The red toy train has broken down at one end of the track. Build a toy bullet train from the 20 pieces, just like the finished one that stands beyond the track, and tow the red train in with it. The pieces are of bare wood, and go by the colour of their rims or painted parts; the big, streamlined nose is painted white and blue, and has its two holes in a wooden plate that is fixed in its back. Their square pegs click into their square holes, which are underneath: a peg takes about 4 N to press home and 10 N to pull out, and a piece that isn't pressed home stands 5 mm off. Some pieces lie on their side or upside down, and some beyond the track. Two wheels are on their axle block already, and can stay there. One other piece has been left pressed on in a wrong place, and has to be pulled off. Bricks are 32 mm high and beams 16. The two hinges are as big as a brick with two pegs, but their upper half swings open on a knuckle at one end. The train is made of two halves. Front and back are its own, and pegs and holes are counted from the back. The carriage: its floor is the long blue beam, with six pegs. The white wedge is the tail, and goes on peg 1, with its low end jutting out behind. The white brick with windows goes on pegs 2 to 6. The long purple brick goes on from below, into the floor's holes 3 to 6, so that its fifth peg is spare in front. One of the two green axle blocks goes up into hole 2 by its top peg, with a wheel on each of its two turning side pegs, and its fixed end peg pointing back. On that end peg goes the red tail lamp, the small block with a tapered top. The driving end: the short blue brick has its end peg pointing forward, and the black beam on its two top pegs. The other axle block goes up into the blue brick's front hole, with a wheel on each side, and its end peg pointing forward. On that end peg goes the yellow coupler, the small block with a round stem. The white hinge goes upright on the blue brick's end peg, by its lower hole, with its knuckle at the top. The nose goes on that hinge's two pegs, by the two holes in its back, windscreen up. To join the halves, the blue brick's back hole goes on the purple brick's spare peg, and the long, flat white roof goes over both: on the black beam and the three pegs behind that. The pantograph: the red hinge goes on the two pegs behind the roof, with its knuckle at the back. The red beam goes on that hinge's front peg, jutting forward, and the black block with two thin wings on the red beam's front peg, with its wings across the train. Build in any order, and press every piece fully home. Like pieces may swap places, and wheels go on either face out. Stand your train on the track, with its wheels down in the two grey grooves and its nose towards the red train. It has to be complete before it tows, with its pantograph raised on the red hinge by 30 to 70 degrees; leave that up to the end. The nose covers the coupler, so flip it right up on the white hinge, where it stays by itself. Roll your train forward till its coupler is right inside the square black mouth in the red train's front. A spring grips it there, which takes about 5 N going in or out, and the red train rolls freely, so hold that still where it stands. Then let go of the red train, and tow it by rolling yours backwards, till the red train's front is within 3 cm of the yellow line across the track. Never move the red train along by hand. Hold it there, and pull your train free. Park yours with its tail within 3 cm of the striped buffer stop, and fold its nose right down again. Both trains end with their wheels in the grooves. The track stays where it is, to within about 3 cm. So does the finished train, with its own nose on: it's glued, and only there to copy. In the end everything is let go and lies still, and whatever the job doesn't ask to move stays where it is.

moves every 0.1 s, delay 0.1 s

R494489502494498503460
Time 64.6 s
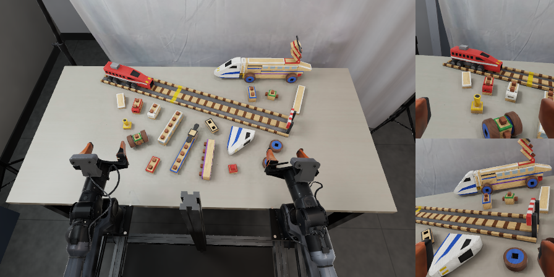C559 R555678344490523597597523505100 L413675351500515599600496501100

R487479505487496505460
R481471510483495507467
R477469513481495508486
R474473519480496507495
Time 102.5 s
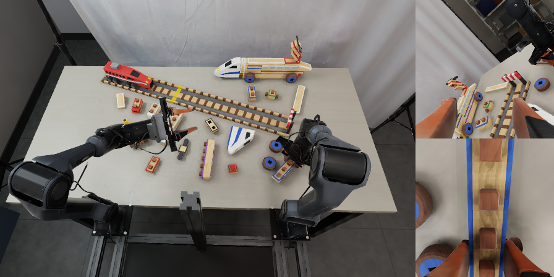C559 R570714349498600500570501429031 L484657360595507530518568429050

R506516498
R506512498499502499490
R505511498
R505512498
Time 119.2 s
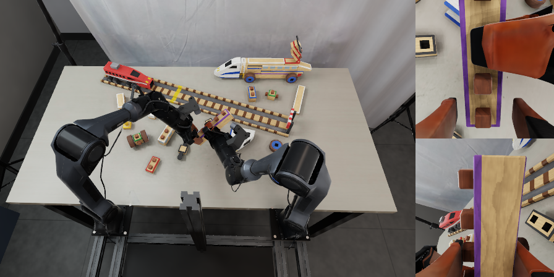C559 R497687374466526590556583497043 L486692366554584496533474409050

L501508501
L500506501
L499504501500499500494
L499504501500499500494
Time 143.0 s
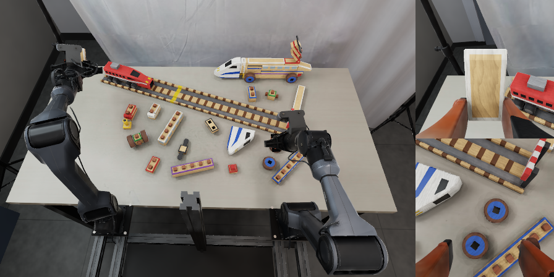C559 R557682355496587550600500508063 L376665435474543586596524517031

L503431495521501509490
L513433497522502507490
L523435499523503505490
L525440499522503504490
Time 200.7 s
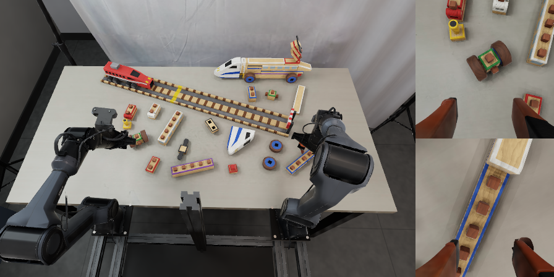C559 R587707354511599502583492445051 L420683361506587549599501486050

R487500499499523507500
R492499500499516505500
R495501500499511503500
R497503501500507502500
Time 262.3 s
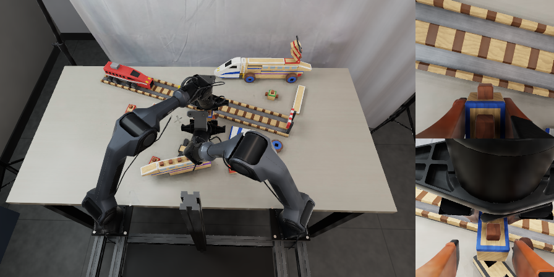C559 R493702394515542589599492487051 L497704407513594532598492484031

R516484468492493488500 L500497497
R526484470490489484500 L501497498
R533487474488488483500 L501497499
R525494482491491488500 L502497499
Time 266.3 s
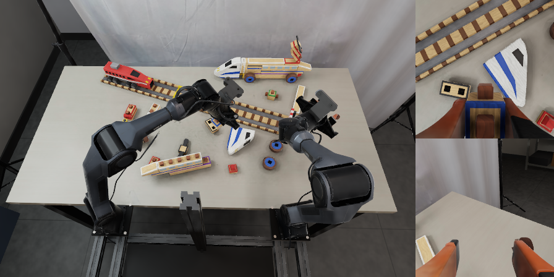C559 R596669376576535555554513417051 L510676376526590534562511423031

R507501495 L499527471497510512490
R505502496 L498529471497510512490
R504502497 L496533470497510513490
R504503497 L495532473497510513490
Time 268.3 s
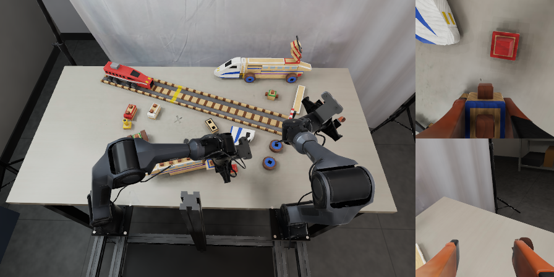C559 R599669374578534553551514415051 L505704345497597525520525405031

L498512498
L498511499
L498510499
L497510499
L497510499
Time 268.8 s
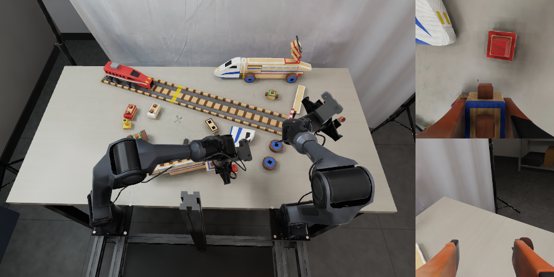C559 R599669374578534553551514415051 L506705345497597525519525405031

L498508499
L499505500
hold
hold
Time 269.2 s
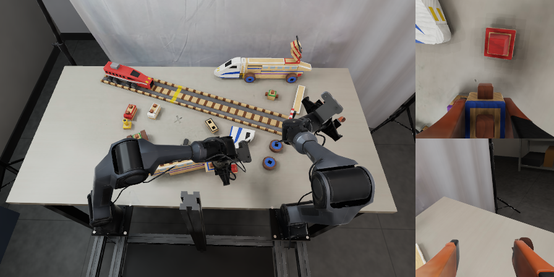C559 R599669374578534553551514415051 L505707344495597525518525405031

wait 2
L498500508
L496500514
L496500517
L496499518
L498499514
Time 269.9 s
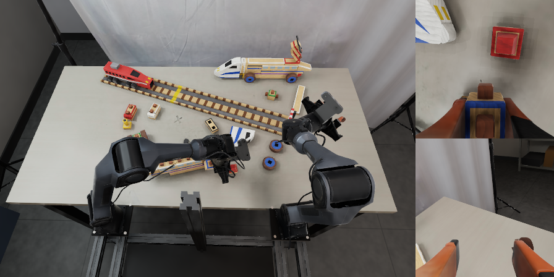C559 R599669374578534553551514415051 L504708347495597525517525405031

L500499512
L500500511
L500501511
L500502511
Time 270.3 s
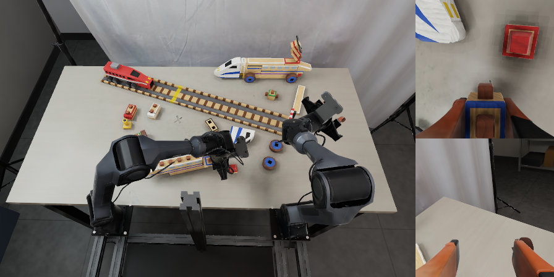C559 R599669374578534553551514415051 L503708350494597525517525405031

L500502510
L500501507
L501501505
L501500504
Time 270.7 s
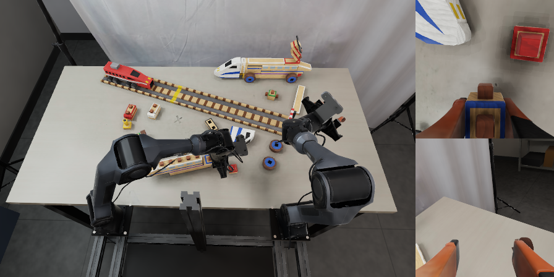C559 R599669374578534553551514415051 L503710352495597525517525405031

L500499504
L500499504
L500498503
L500499503
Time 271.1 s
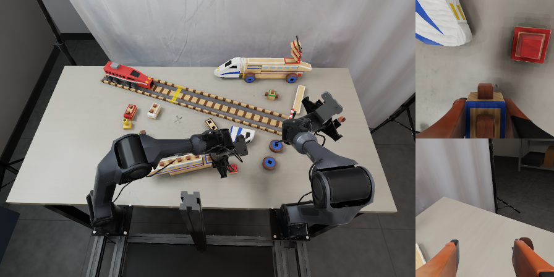C559 R599669374578534553551514415051 L503710352495597525517525405031

L501499502
L501499501
hold
hold
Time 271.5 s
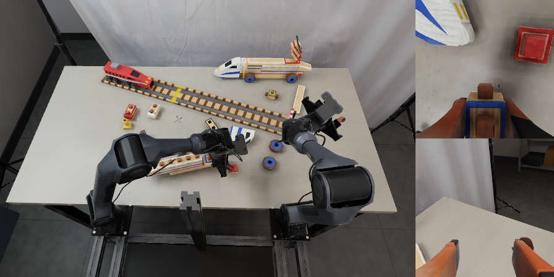C559 R599669374578534553551514415051 L503710353495597525518525405031

hold
L500501501
L500502501
L498502501
L497502501
L496502502
L494502502
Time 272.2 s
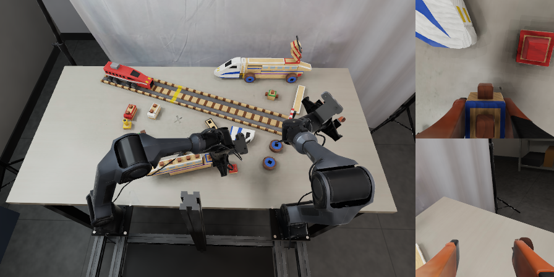C559 R599669374578534553551514415051 L503710354496597525518525405031

L492502502
L491502502
L493501502
L494502501
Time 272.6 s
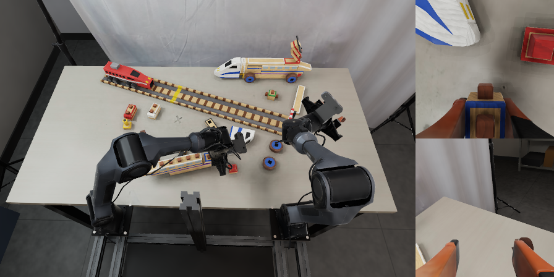C559 R599669374578534553551514415051 L503710354496597525518525405031

L494502500
L494502500
L494502500
L494502500
L495502500
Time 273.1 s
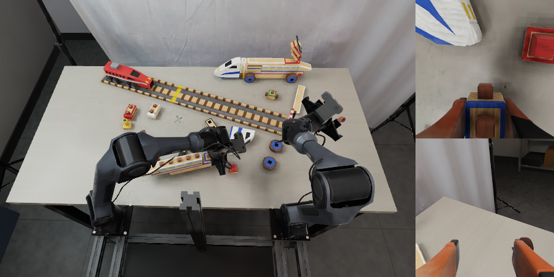C559 R599669374578534553551514415051 L502710355497597525518525405031

L495502500
L496502499
L497502499
hold
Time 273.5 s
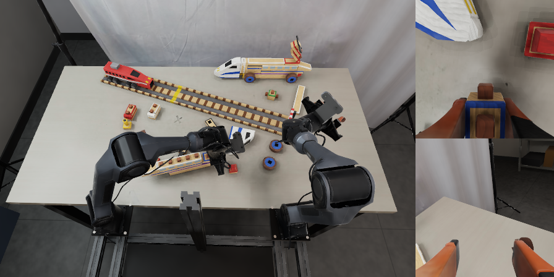C559 R599669374578534553551514415051 L501710355496597525518525405031

hold
L500500501499499498490
L500501502498498495490
L499500502496498491490
L498499502494499488490
L499499501492499485490
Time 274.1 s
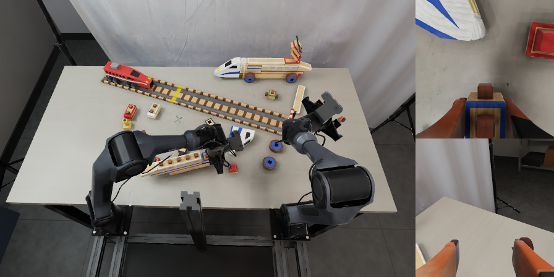C559 R599669374578534553551514415051 L501710355501597522521522405031

L499499501491500484490
L500499501491501485490
L501499500491501486490
L501507499495501491490
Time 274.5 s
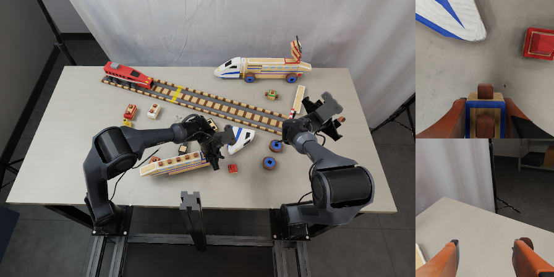C559 R599669374578534553551514415051 L500709356517598512524508403031

L502514497499501496490
L503517496501500501490
L502520496502500503490
L502518497498501504490
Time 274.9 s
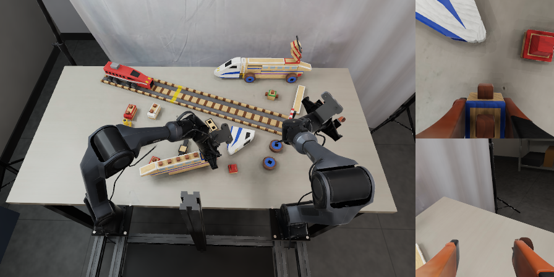C559 R599669374578534553551514415051 L500710356522597510526504403031

L502517498495501504490
L501517498493501500490
L500516497493501496490
L500515497497501495490
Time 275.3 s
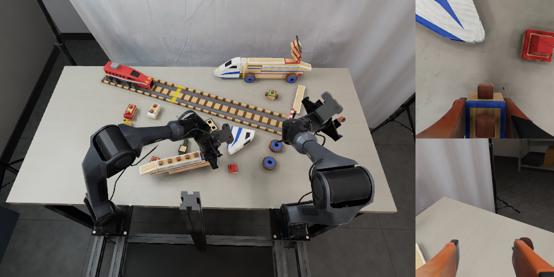C559 R599669374578534553551514415051 L500710357522597507525502403031

L500515495503500495490
L501510496503500500490
L502506498501500504490
L502499498499500505490
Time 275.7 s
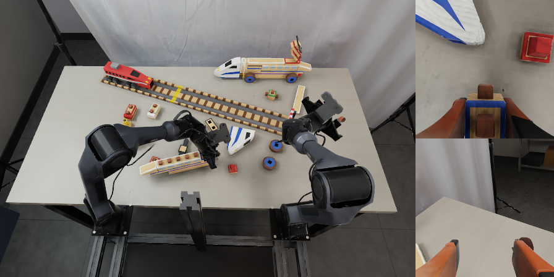C559 R599669374578534553551514415051 L500710357527596509525502403031

L502492499499501503490
L502494498
L503495499
L505496499
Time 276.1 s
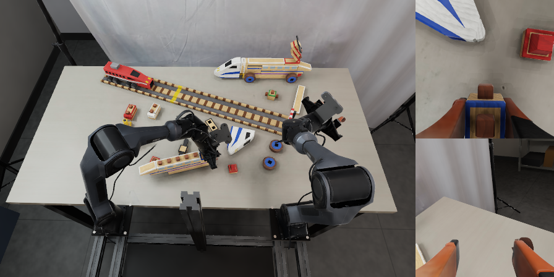C559 R599669374578534553551514415051 L499710356523597508525502403031

L505498500
L505498500
L505498499
L504498499
L504498499
L504498498
L504498498
L504498499
L503498500
L503498500
L503498499
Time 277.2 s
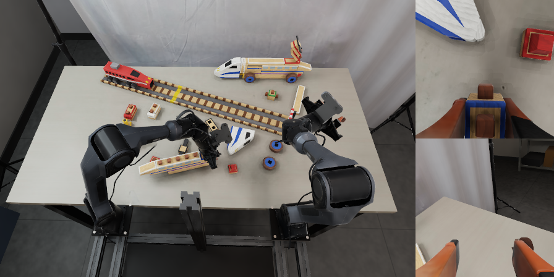C559 R599669374578534553551514415051 L499710356523597507524502403031

L502498499
L502498500
L501499500
hold
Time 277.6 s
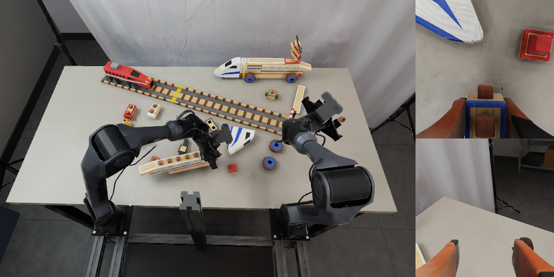C559 R599669374578534553551514415051 L500710356523597507524502403031

hold
L499500500500500500521
L498500500500500500521
L499501500500500500514
L499501500
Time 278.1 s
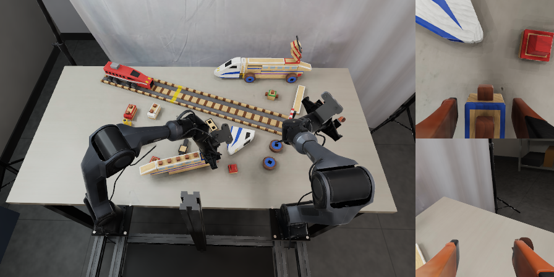C559 R599669374578534553551514415051 L500710356523597507524502403050

L496490500
L494479499
L496465511504497497532
L500456523509495493532
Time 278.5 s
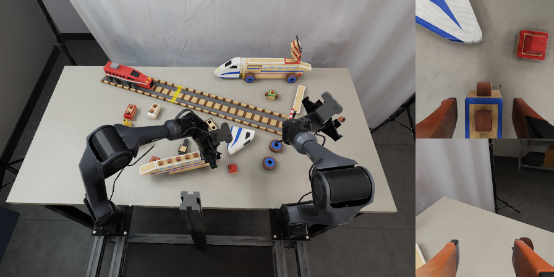C559 R599669374578534553551514415051 L500707356523597507523502403057

L505453535514493489518
L508452544516491487500
L510452547518491485500
L510451549518491484500
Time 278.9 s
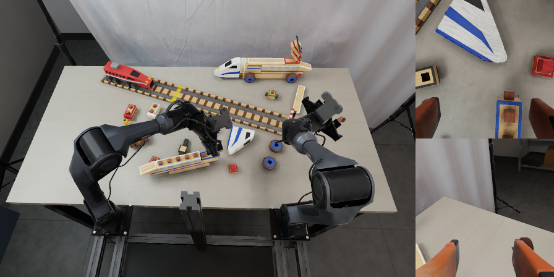C559 R599669374578534553551514415051 L502692365533592522529512405082

L509448547519491484500
L508445546519491483500
L507442544519491483500
L505440543519492483500
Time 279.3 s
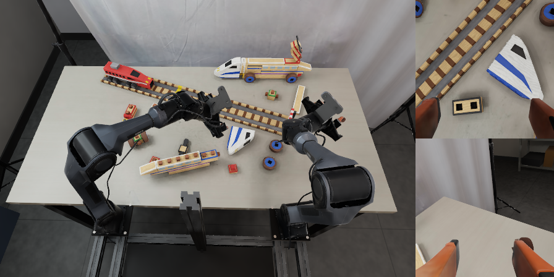C559 R599669374578534553551514415051 L506677379545579541539524411082

L501440542519492483500
L497440540519492483500
L491446540519492483500
L486451539519492483500
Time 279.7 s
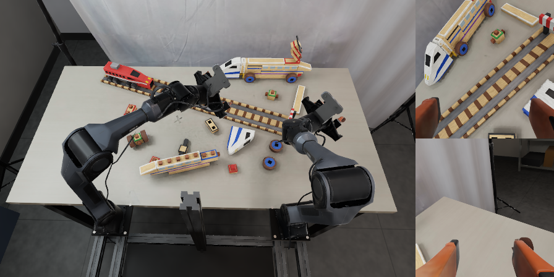C559 R599669374578534553551514415051 L508660391553561559550533420082

L479461537520494483500
L474470534520495483500
L471490525518499484500
L471504515515503484500
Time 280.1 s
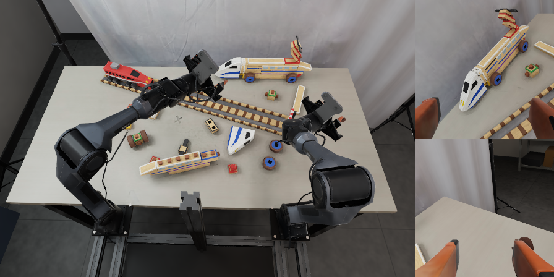C559 R599669374578534553551514415051 L502649403558537573561539431082

L479520504508506488500
L487530496501508492500
L491535492497507495500
L495526494497505496500
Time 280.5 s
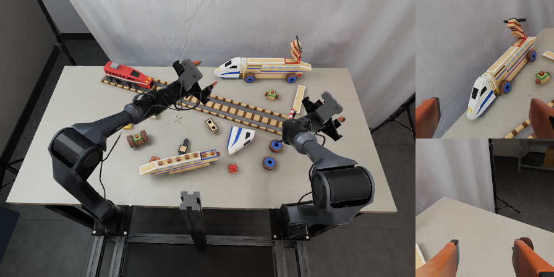C559 R599669374578534553551514415051 L495656405565525572562538431082

L496530494495504498500
L494536495493503499500
L493545493491503500500
L494535495492502499500
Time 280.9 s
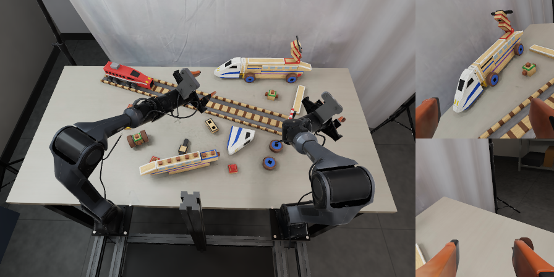C559 R599669374578534553551514415051 L494665402568528567558535426082

L495535494492502499500
L494537492491502499500
L494544490490503499500
L494534493492502499500
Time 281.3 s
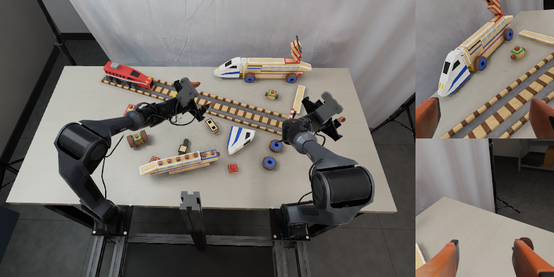C559 R599669374578534553551514415051 L492677399570535563555529422082

L494533492491502498500
L494536490490502498500
L493543487488502498500
L494533489491501499500
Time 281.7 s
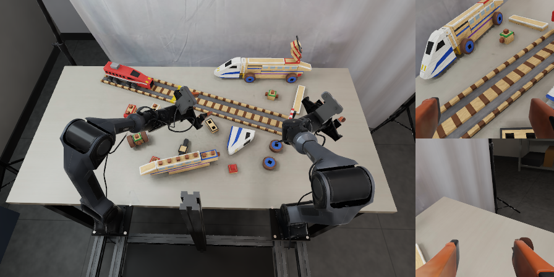C559 R599669374578534553551514415051 L491688397571541557553522418082

L494533488491501498500
L494533488490502497500
L494535487489502497500
L494533488490501498500
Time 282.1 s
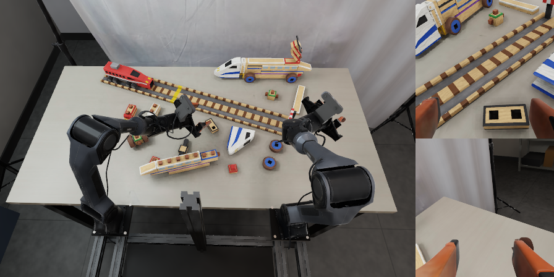C559 R599669374578534553551514415051 L490698393572546551551515415082

L497527490491501498500
L499522493493500498500
L500518496494500497500
L501515497495500497500
